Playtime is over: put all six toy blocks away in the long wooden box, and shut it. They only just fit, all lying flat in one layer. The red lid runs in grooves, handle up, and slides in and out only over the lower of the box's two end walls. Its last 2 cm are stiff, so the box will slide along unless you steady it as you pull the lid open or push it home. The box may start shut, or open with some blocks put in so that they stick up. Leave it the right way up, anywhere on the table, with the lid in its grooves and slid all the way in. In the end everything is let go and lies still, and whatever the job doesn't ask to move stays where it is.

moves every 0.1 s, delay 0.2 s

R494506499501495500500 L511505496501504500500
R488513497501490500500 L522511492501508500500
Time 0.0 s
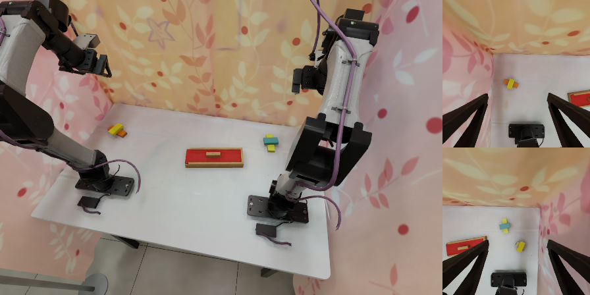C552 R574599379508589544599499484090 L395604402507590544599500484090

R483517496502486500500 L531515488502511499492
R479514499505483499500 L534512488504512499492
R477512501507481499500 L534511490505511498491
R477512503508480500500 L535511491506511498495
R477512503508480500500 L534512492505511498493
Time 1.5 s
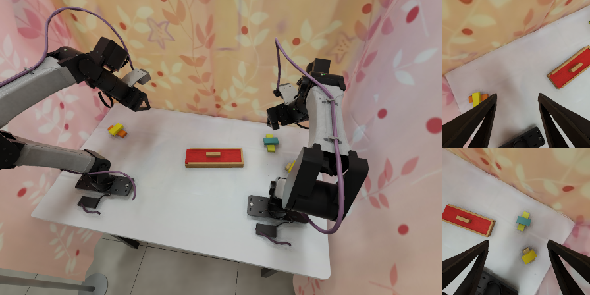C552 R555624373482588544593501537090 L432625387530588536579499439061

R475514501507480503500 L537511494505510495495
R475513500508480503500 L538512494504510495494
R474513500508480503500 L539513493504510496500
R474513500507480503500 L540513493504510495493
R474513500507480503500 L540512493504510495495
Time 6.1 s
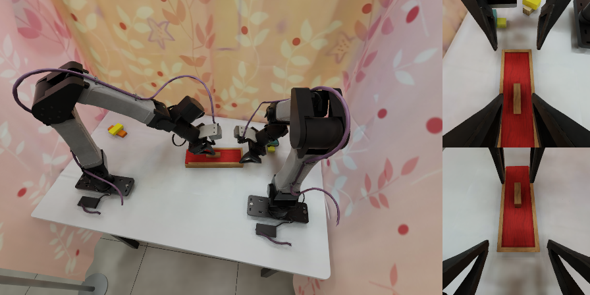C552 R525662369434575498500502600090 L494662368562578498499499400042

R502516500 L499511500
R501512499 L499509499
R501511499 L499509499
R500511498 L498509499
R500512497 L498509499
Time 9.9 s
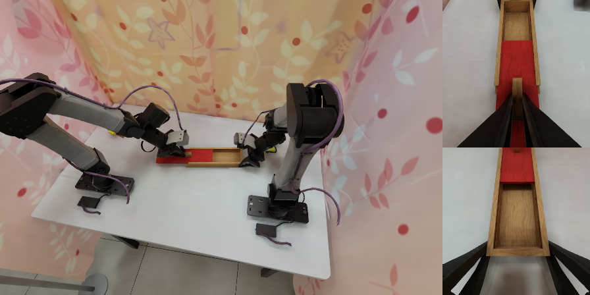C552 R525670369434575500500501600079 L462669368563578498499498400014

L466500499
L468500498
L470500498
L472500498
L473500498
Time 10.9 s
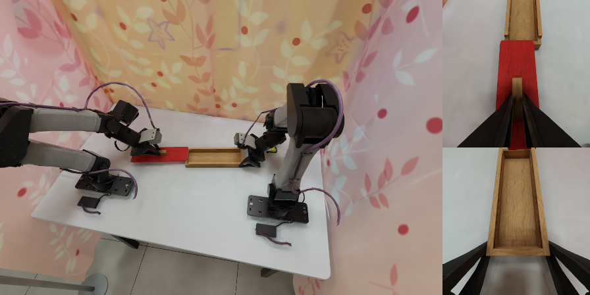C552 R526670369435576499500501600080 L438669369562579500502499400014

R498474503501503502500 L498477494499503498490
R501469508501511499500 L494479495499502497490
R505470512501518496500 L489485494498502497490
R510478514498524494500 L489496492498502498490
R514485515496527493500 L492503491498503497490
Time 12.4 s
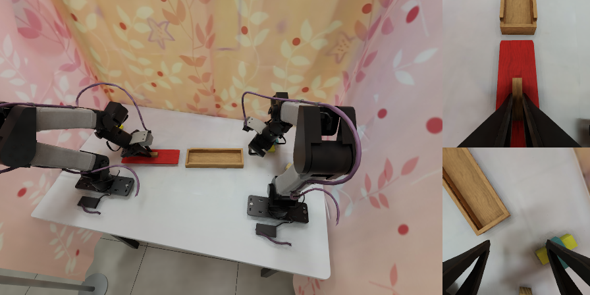C552 R541657375471594519557501582086 L430670368559580497499497400014

R522493522494531495500 L504502497500501496490
R522493522494531495500 L504502497500500496490
R523494523494531496500 L504502496500500496490
R522496522494530496500 L503503496499500496490
R516497518497524498500 L503501496499500496490
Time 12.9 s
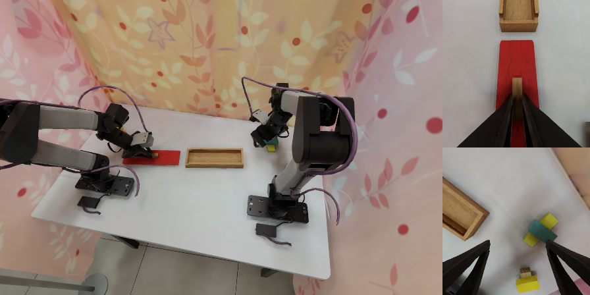C552 R548655380488598516580500560086 L430672368560580498499498400014

R513498516497522499500 L503501496499500496490
R512498515497521499500 L504500496499501496490
R512499517497521499500 L504500496499501496490
R508499515500516500500 L504499496499500496490
R506501513500517500500 L503499496499500496490
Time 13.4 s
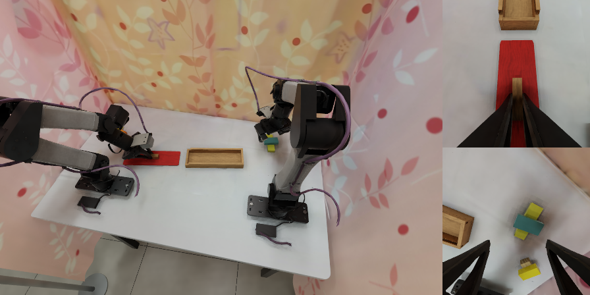C552 R554654383497600508592499539086 L430674368560580498499498400014

R505503513499518501500 L503500495499500496490
R505504515498520500500 L503500495499500496490
R504506514496524500500 L503500496499500497490
R502506512495527500500 L502500497
R500504511497522501500 L502500498
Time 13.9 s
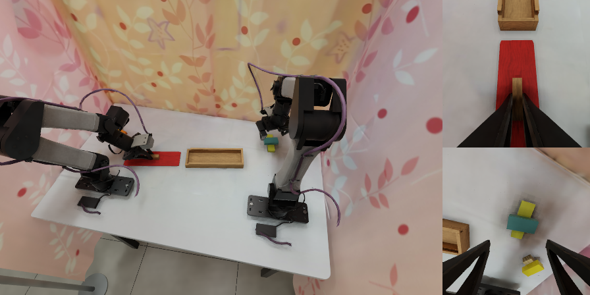C552 R556656385501600501598499522086 L430674368561579498499498400014

R499502510500515501500 L502500497
R498500509502510501500 L502500497
R498500510503507501500 L502500497
R498500512504506501500 L501499498
R499500513504505501500
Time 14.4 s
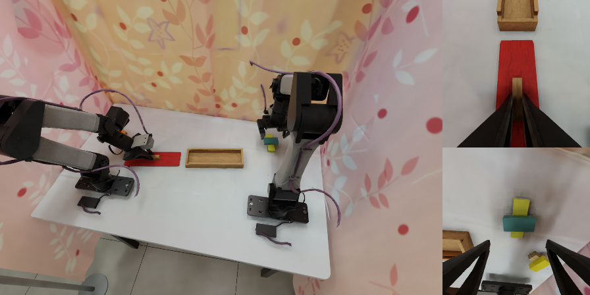C552 R557657384502600494600499507086 L431675367562578497498498400014

R499500512504504501500
R499500509503502501500
R498500506
R499500503
hold
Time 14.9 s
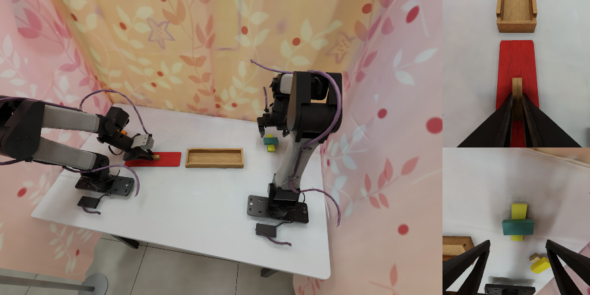C552 R557657387502600497600498503086 L431674367563578497498498400014

hold
hold
hold
R499502499 L500501500500500500527
R500503500 L500500500500500500527
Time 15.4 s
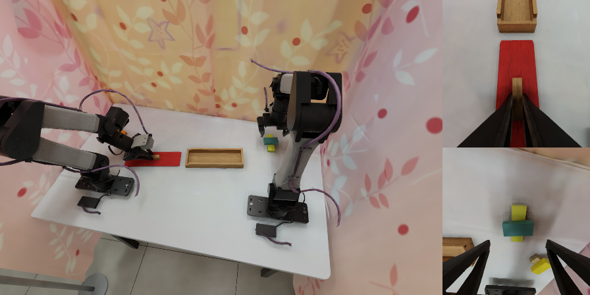C552 R557657387502600497600498502086 L431674367563578498498498400014

R500505500 L500490500500498501522
R500505499 L499480501500495502500
R500506499 L496476504500488504500
R500506498 L492478507498482506500
R500507497 L487486508496478508507
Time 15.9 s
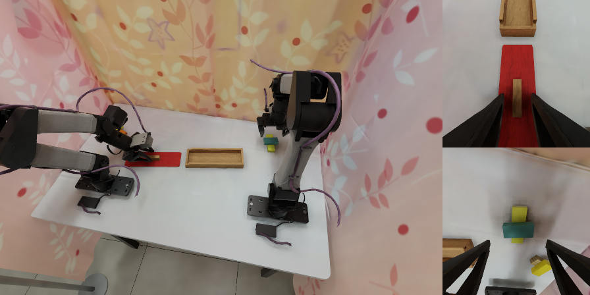C552 R557658388501600498600499502086 L431669368564577503503501400041

R500507496 L483491510494475510507
R500508495 L481494513494473510507
R500508494 L480494516495473510500
R500509493498498501500 L479495518496472510505
R500508493 L478495520497472510500
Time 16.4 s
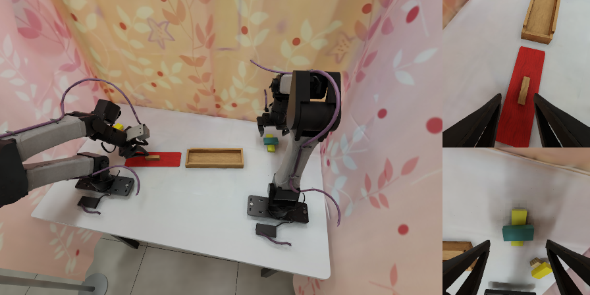C552 R557658389501600499600499502086 L427664369557581515528498404049

R501508494 L478495521497472510505
R501508494 L477494522498472509500
R502508494 L477493522498472509506
R501508493 L477494523498472509500
R501508493 L477494523498472509506
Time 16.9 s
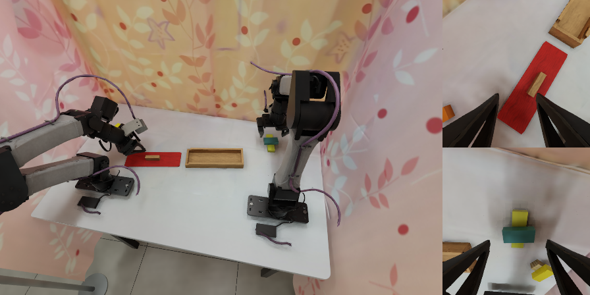C552 R557660389501600499600499503086 L421663372544586525557495418057

R501508493 L476494523497471508500
R501508493 L476493523498471508505
R501508494 L476492524498471508500
R501507494 L475492524498471508505
R502507494 L475493524498471507500
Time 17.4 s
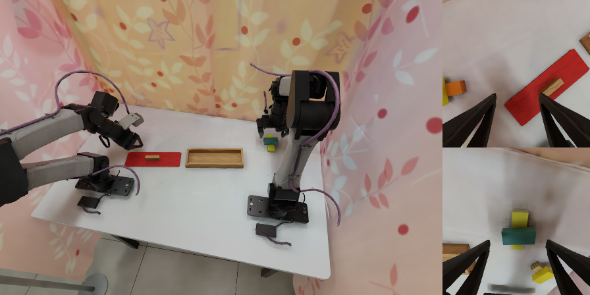C552 R557661389501600499600499503086 L415662376529591529579493440065

R501507493 L474492523498471507506
R501507493 L474492522498472507500
R501507492 L474491523498472506505
R501507493 L474492522497472506500
R501507493 L474492521497472506506
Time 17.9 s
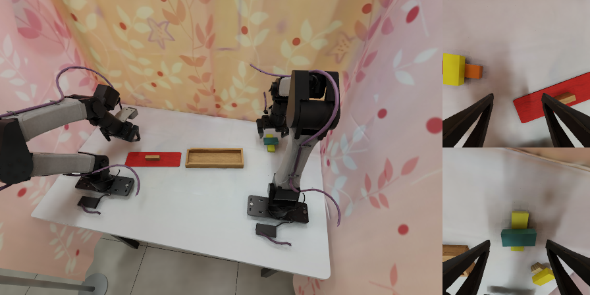C552 R557662389501600499600499503086 L408662381515595526596493472074

R501507493 L475492520497472506500
R501507493 L475493519497472505500
R501507492 L475493519496472505500
R501507493 L474493519496472504500
R501507493 L474493518496472504500
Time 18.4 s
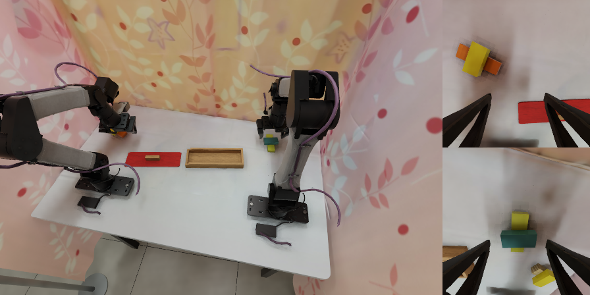C552 R557662389501600499600499503086 L403660385507597522600493501080

R501507493 L474494517496473504500
R501507493 L475495516495473504500
R501507492 L475495516495473504500
R501507493 L475495515495473503500
R501506493 L475496514495473503500
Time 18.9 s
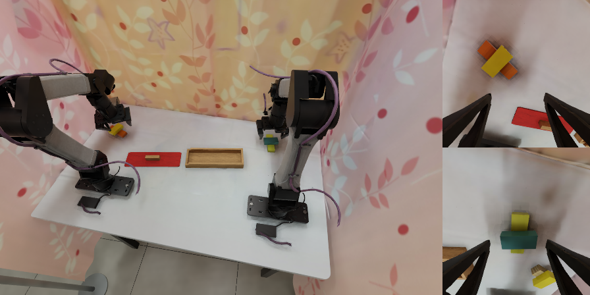C552 R557663389501600499600499503086 L398659391502599515594493534080

R501506493 L475498513494473502500
R501506493 L481499509495481503500
R501506493 L483500508496483503500
R501505494 L485500506496484502500
R501503496 L484500508496484502500
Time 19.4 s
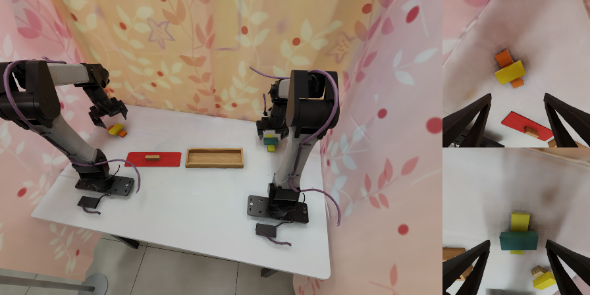C552 R557664388501600498600499503086 L392658397501600509578494562080

R500501498 L486503507496483502500
R500501499 L488505505496482501500
L490505503496483501500
L491505503496480500500
L493506503496478500500
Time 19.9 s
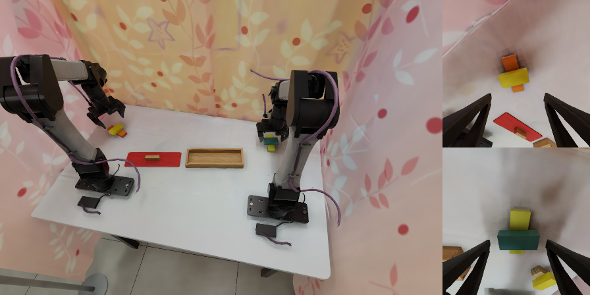C552 R557665387501600497600500504086 L390659399503600505565494576080

L494504502497483501500
L494502501497489502500
L493500501498494503500
L493500501498497504500
L493500501498498504500
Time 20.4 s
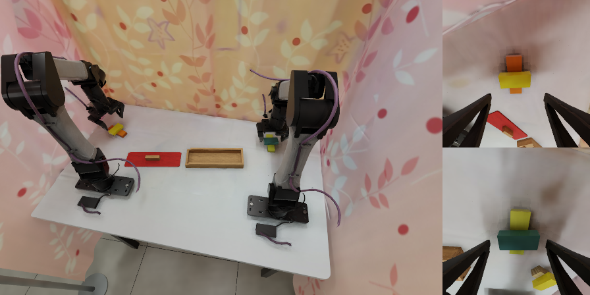C552 R557665387501600497600500504086 L390661400506600503549494587080

L493500501498499504500
L493500501498499504500
L494500500499500504500
L496500499
L498500499
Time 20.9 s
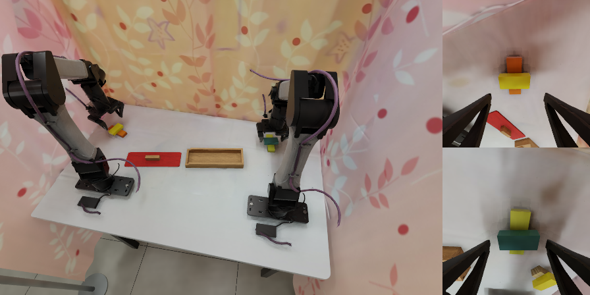C552 R557665387501600497600500504086 L390661400505600502547496588080

hold
hold
hold
hold
R500500500501500500462 L501502499
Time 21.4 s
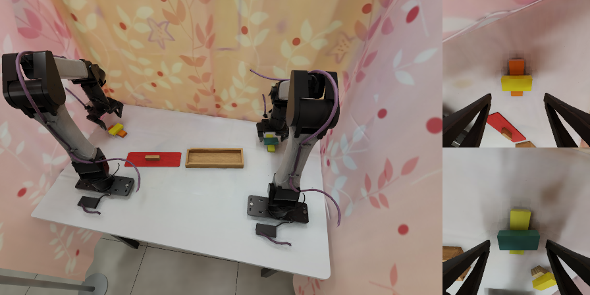C552 R557665387501600497600500504086 L389661400503600501547497588080

R500501500501500500462 L501504499
R500500501501500500479 L501506499
R500499501501500500490 L501508499
R500499501501500500490 L501509499
R500499501501500500490 L501510499
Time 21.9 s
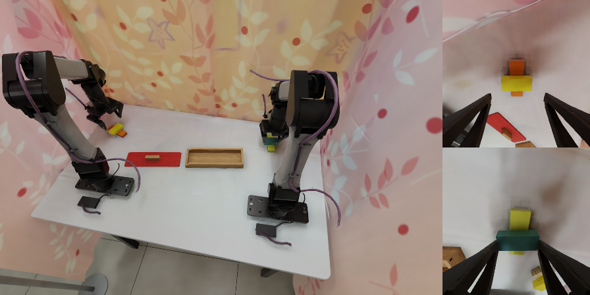C552 R557666387501600497600500504059 L389661400503600501547497588080

R498488500 L501510499
R496476499 L500510500
R486471495 L500509500
R475470493 L501509500
R466477489500501500490 L501509499
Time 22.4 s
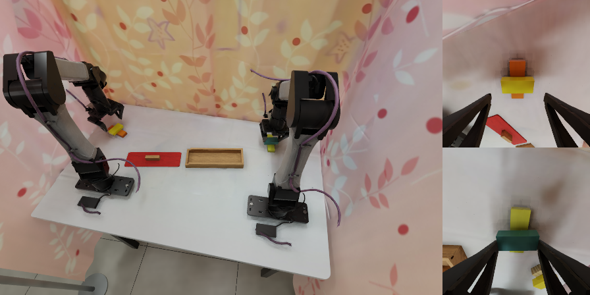C552 R557663386501600498600500504059 L389663400503600502547497588080

R462484486 L501509499
R462490483498504500490 L501509499
R463493481498505500490 L501509500
R464495480498506500490 L501508500
R464496481499506500490 L501508500
